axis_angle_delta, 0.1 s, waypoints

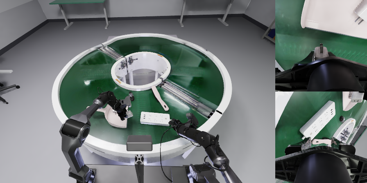R 223 -201 156, 65 41 -64, 32 62 72, 49. L 341 92 105, 8 -46 -88, 98 20 -1, 28. Camera -126 -11 837, 68 2 -73, -1 -100 -3

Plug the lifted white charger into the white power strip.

right position: 2.4 5.4 2.6; rotation: 0.77 0.63 -0.07 26.9; gripper: 4.7
left position: 0.0 -3.1 2.7; rotation: -0.71 -0.41 -0.57 14.2; gripper: 0.0
